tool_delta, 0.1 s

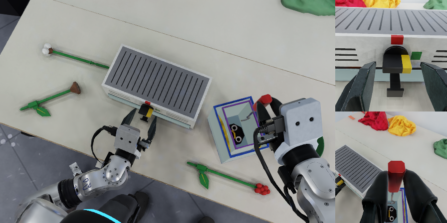R 166 513 154, -26 40 88, 95 -2 30, 17. L -58 762 195, 37 17 91, 93 -1 -38, 51. Camera 827, 0 96 26, 100 0 0

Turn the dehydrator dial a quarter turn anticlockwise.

R499498505500496486494 L499498509500499500501
